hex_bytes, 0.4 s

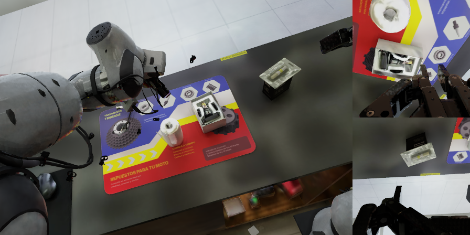R 299 463 431, -12 87 48, -98 -2 -21, 88. L -166 657 505, 21 96 20, -58 -4 81, 21. Camera 876, -16 84 51, 98 19 0

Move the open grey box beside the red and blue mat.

8008008008008008000005F48349F48BD8489CFBFA
